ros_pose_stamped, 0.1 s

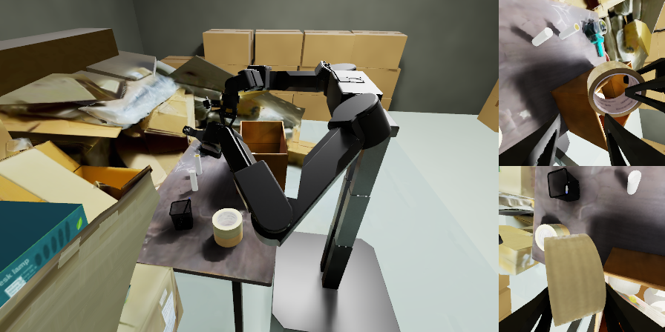R 435 -27 342, 11 41 -91, 17 -91 -39, 48. L 443 110 346, 20 -74 -64, -25 -67 70, 46. Camera 216 869 793, 11 -82 -56, -99 -14 0
right_pose: {position: {x: 0.4353, y: -0.0273, z: 0.3424}, orientation: {x: -0.974, y: -0.071, z: -0.072, w: 0.203}}
right_gripper: {position: 0.0477}
left_pose: {position: {x: 0.4427, y: 0.1099, z: 0.3455}, orientation: {x: 0.902, y: -0.073, z: 0.145, w: 0.401}}
left_gripper: {position: 0.0458}

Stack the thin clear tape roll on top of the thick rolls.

right_pose: {position: {x: 0.4415, y: -0.0157, z: 0.3445}, orientation: {x: -0.972, y: -0.072, z: -0.078, w: 0.211}}
right_gripper: {position: 0.0044}
left_pose: {position: {x: 0.4426, y: 0.1099, z: 0.3452}, orientation: {x: 0.902, y: -0.073, z: 0.145, w: 0.401}}
left_gripper: {position: 0.0461}
